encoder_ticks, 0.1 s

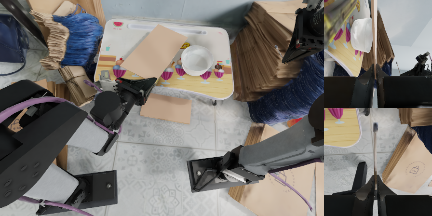R joints -31 103 105 -80 -3 -17, 288 -407 210, 20 -6 -98, -25 -97 0, 3. L joints -35 107 16 83 -2 -91, 307 -22 105, 83 -53 -14, 12 -8 99, 2. Camera 54 0 571, 31 -9 -95, -12 -99 5
1690,3221,3238,1136,2014,1859,3,1647,3267,2229,2992,2020,1018,2

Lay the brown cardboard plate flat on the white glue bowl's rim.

1690,3221,3238,1136,2014,1859,0,1541,3306,2288,2999,1872,992,0
